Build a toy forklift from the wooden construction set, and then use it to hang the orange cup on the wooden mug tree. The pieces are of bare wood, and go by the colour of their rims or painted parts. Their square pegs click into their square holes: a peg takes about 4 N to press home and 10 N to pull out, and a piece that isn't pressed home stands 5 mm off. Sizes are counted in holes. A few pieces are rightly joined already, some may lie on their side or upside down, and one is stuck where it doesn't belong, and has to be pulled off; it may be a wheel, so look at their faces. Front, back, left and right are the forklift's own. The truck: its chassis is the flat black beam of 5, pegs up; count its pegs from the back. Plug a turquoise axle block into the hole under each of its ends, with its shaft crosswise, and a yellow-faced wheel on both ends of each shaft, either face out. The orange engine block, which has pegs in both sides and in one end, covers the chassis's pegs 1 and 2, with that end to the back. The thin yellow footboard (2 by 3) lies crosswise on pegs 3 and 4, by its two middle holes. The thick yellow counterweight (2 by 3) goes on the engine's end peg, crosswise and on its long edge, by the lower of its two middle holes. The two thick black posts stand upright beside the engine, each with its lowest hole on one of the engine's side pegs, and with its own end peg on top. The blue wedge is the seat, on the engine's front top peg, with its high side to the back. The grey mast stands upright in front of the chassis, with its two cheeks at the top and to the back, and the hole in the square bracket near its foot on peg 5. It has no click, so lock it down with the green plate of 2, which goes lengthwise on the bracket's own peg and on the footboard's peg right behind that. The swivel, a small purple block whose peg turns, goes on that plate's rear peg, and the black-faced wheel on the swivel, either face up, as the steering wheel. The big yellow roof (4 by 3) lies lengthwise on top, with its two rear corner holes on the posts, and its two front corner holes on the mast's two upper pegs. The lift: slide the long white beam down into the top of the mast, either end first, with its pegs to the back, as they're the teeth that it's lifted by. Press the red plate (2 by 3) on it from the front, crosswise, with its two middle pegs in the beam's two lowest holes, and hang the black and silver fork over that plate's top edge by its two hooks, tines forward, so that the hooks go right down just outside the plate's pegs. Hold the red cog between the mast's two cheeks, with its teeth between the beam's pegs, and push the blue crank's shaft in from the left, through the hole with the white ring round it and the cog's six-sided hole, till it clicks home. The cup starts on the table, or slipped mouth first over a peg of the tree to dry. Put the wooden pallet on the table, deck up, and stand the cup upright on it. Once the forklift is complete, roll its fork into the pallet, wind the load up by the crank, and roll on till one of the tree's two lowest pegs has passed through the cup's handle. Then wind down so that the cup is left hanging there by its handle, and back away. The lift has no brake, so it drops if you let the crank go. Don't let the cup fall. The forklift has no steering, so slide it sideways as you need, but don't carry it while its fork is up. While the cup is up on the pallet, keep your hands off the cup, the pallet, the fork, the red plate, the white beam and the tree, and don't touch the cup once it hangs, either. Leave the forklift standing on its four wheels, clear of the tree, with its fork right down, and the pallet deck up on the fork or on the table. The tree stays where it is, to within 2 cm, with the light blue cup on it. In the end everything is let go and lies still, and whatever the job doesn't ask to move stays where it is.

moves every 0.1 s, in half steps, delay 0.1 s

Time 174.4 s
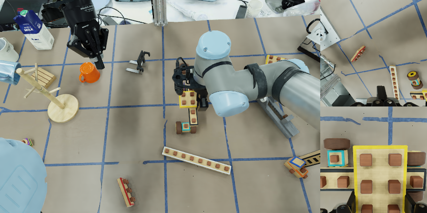C565 R528671332499600504499496600064 L454611331517582445546542578000

R500518498
R500510498
R500506498
hold
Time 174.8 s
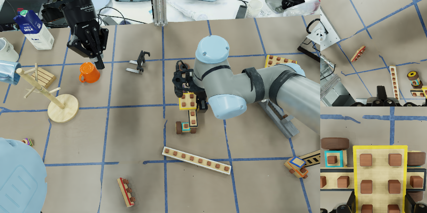C565 R528674332499600504499496600064 L454611331517582445546542578000

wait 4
R496500500
R490502502498500500490
R486502502
R484504504496500500490
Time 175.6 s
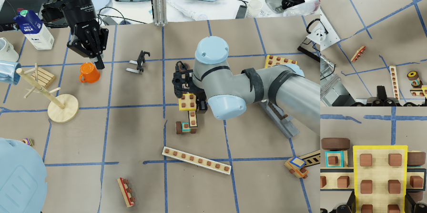C565 R528674332499600504499496600064 L454611331517582445546542578000

R484506502
R486506502496500500490
R486506502
R488506502496500500490
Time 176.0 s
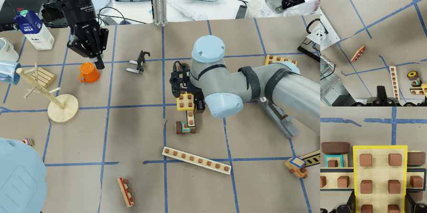C565 R526675332499600502499498600064 L454611331517582445546542578000

R488504502
R490504502
R490504502
R492504502498500500490
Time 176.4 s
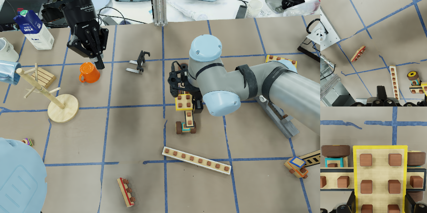C565 R524676332500600501498499600064 L454611331517582445546542578000

R492504502
R492504502
R492504502498500500490
R492504502
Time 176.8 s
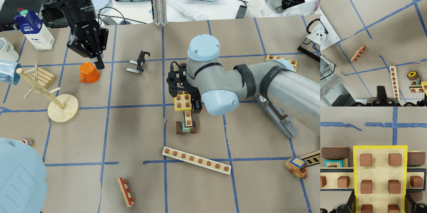C565 R524676332500600500498500600064 L454611331517582445546542578000

R492502502
R492502502498500498490
R492502502
R492502502
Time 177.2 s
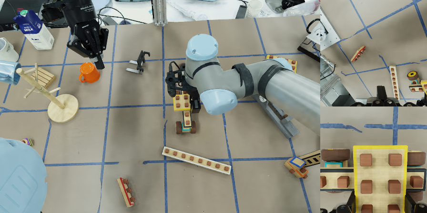C565 R523676332500600499498501600064 L454611331517582445546542578000

R494502502
R496502502
hold
hold
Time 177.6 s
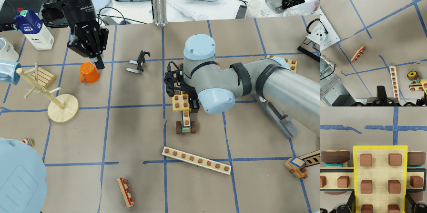C565 R522677333500600499498501600064 L454611331517582445546542578000

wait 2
R500506500
R502510500
R502514498498500502490
R502518498
R502514498
R502512498
R502510498
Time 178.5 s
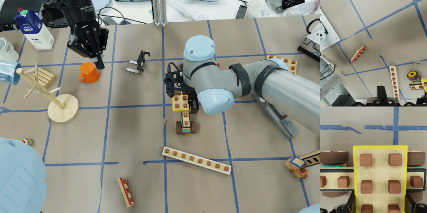C565 R522678333500600498498502600064 L454611331517582445546542578000

R502510498
R502510498
R502512498
R502512500
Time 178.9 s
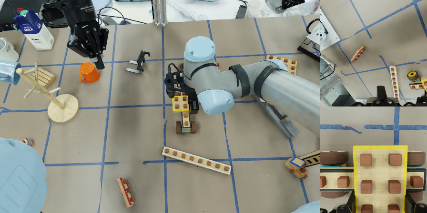C565 R522680332500600498498502600064 L454611331517582445546542578000

R500512500
R500510500
R500508500
R500508498
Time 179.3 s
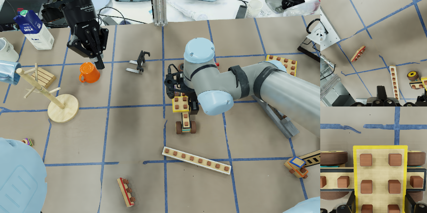C565 R522681333500600498498502600064 L454611331517582445546542578000

R502508498
R502506498
R502508498
R502508498
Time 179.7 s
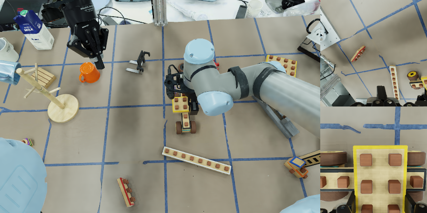C565 R522682333500600498498502600064 L454611331517582445546542578000

R502506498
R500506498
R500506500
R500506500
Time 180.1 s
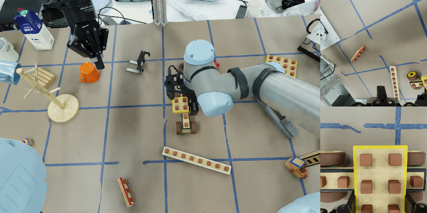C565 R522682332500600498498502600064 L454611331517582445546542578000

R502508498
R502510498
R500500500
hold
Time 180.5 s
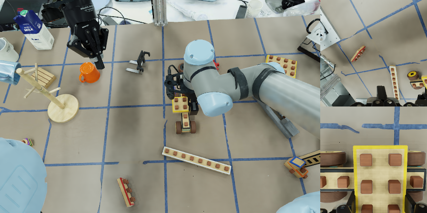C565 R522682333500600499498501600064 L454611331517582445546542578000

hold
hold
hold
hold
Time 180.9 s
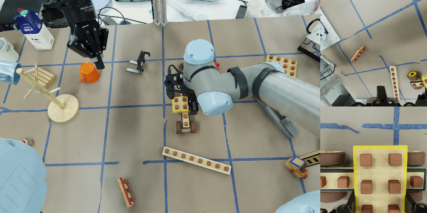C565 R522682333500600498498502600064 L454611331517582445546542578000

R500484498
R500468498
R500470498
R500470502
R500480502
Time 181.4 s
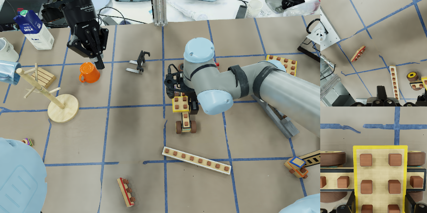C565 R522681333500600498498502600064 L454611331517582445546542578000

R500486502
R500490500
R500492500
R500494500
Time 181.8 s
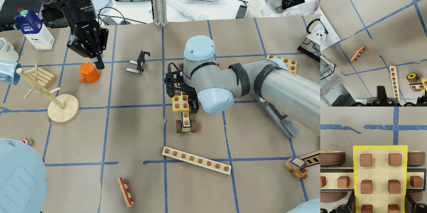C565 R522679333500600498498502600064 L454611331517582445546542578000

hold
hold
hold
hold
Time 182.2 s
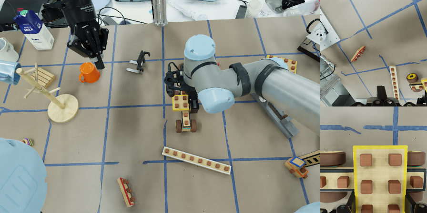C565 R522679333500600498498502600064 L454611331517582445546542578000

hold
hold
hold
R502502498
R502504498
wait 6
R500504500
R500506500
R500508500
R500508500
R500510500
R500510500
